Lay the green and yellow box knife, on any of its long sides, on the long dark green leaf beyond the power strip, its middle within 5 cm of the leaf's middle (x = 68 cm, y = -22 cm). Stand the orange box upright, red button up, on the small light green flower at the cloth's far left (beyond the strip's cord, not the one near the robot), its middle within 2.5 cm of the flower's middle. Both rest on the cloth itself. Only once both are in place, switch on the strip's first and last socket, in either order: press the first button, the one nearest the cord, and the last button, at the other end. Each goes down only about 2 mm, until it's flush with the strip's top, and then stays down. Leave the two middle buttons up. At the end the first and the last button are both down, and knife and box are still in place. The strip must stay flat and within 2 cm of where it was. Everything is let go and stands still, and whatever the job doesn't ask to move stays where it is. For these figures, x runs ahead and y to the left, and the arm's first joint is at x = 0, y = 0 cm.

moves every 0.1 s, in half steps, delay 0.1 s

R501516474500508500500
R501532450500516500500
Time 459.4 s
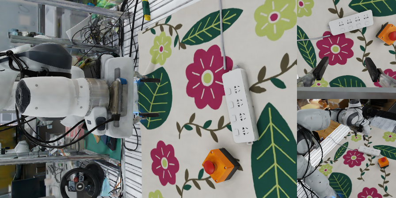C533 R361600255501600500492501400080e247498261

R503534444500516500500
R502544430500520500500
R504548422500522500500
R503552416500526500500
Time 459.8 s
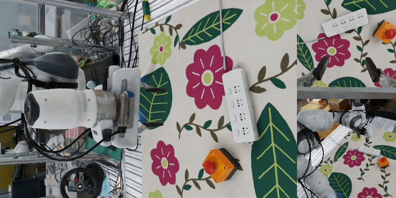C533 R361605247501600501485501401080e250498260

R504542432500522500500
R504544432500522500500
R506544430500524498500
R508548423500526498500
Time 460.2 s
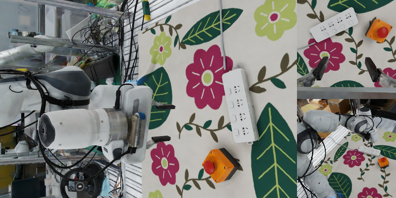C533 R361611236500600500474500403080e254500258

R506540434500522498500
R506542432500522500500
R508544429500524500500
R512546421502526500500
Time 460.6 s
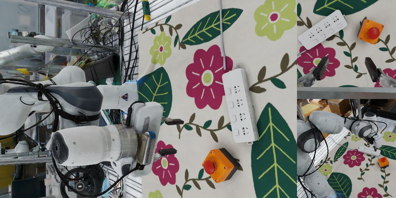C533 R360618226500600500464500407080e259501256

R514538433502522500500
R516540429502524498500
R518544427502526498500
R517536441502522498500
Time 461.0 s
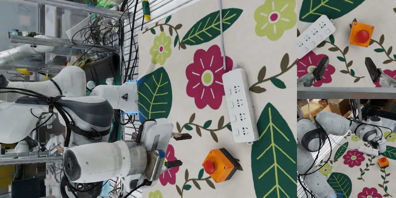C533 R360624216500600500455499411080e264503253

R515540439502520500500
R515540443502520500500
R516530455502518498500
R516532461500516498500
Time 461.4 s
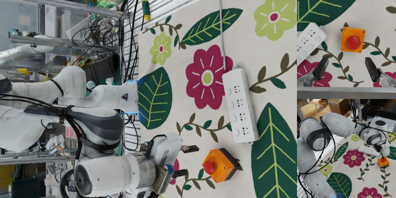C533 R361630207499600500447499415080e269506251

R514532467500516498500
R514532471502514498500
R513530473502514498500
R513520477502510498500
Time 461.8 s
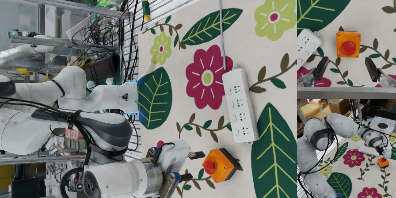C533 R361635203499600500442499419080e273508249

R511518481502508500500
R511516487502508498500
R511516489502508498500
R510520491502506498500
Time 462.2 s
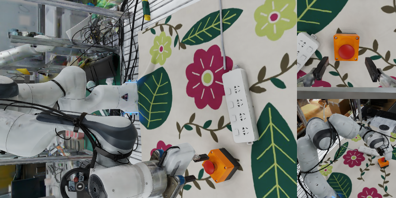C533 R362638202499600500440499420080e276509248

R510520491500506498500
R510516491500506498500
R510510491
R508506494
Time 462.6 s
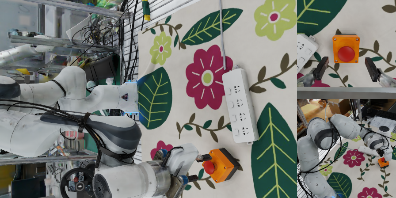C533 R362640201499600499439499421080e277510248

R508502494
R508500494
R508500494
R508500494
R508500494
R506500496
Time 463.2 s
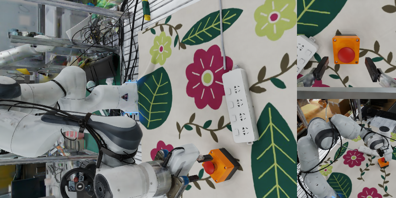C533 R362641201500600500438500422080e278510248

R504502498
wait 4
R500506500
R500512500
R500516500
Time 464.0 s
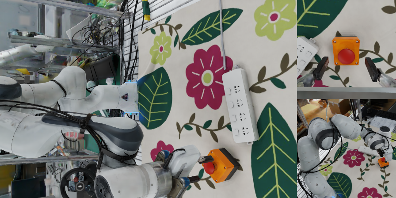C533 R363641201500600500437500422080e278511247

R500520500
R500522500
R500516502
R500516502
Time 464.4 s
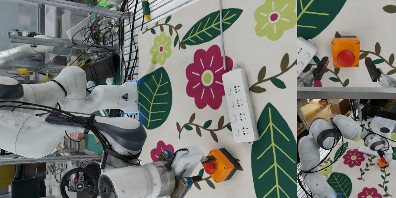C533 R363644200500600500437500423080e280512247

R502516502
R502518502
R502520504
R502520504
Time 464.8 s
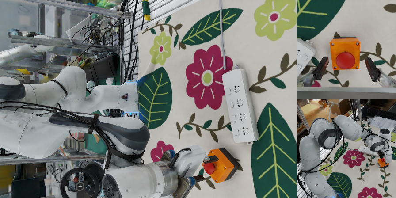C533 R362646200500600499436499423080e281513247

R502518504
R502518504
R502518504
R502518504
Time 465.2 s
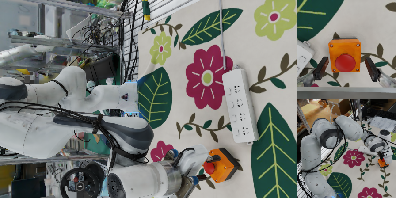C533 R362649200500600499436499423080e283514246

R502520504
R502520504
R502520504
R502520502502494500500
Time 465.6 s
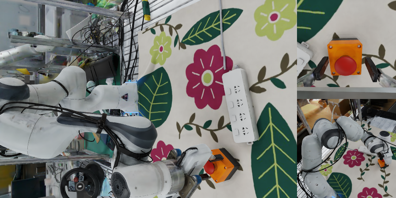C533 R362652200500600499436499423080e284515246

R502520502502494500500
R504516502502494500500
R504516502502494498500
R504518504502494498500
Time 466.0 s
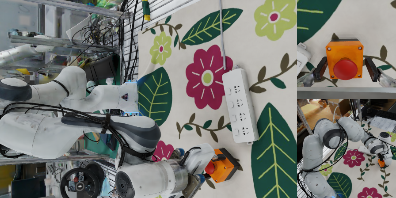C533 R362655200499600499436499423080e286517245

R502514504
R500510504502494500494
R502504502502496500494
R502500502502496500488
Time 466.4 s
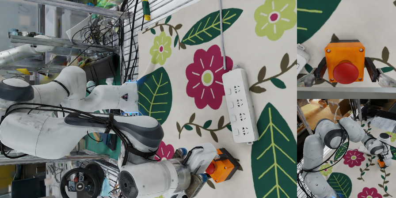C533 R362657200499600499436499423076e287518245

R502498502502496500488
R500500504502496500488
R500500504502496500494
R500500504502496500494
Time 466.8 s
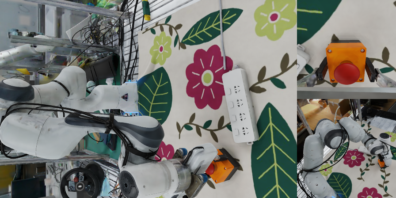C533 R363657200500600499436499423072e287518245

R500494504502496500494
R500488504502496500504
R500482504
R500476504
R498472504
R496468504
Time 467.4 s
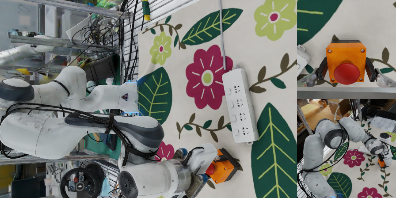C533 R363657200500600499436499423072e287518245

R494464506
R492460506
R490458507504496502500
R488464507504496502500
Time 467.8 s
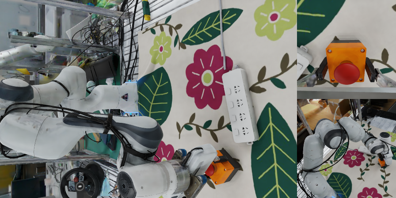C533 R364655200501600499436500423072e286517245

R486468507504496502500
R486474507502494502500
R486478509502494504500
R484480509502496504500
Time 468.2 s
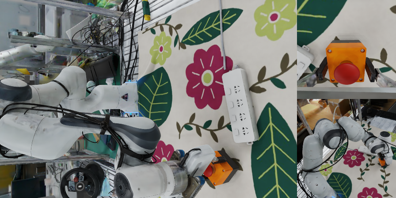C533 R365653200501600499436500423072e285517245

R484480509502496504500
R486480509502496504500
R486480509502496504500
R486480509502496504500
R486480509502496504500
R486480509502496504500
R488480507
R490484505
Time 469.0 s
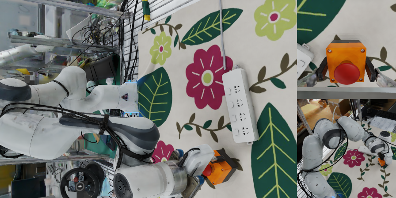C533 R364652200500600500437500423072e285516245

R492490502
R492498500
R492504500
R492506498
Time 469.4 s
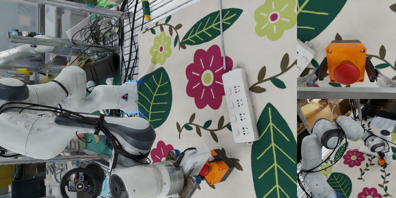C533 R364650201500600501437500422072e283515246

R494506498
R496504498
R496504498
R496504498
R496504498
R496504498
R496504498
R496504498
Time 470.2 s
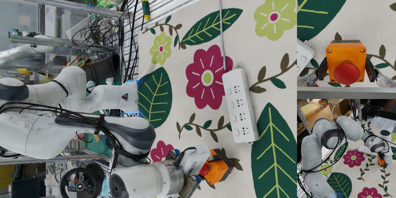C533 R363650201500600501438500422072e283515246

R498502498
hold
hold
hold
